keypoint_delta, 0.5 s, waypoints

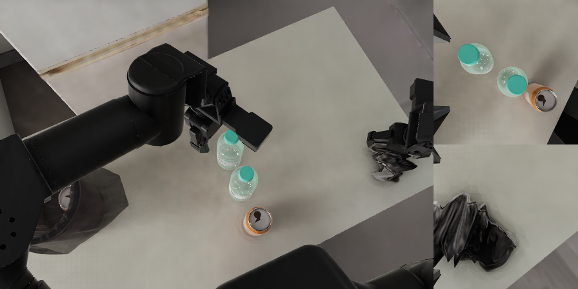R 443 982 263, 0 100 0, 97 0 -24, 106. L -3 778 245, 11 99 -9, -62 0 -79, 72. Camera 1050, 0 96 27, 100 0 0

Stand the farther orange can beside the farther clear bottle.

R500500500496500501504500499 L340480490509499493467504527
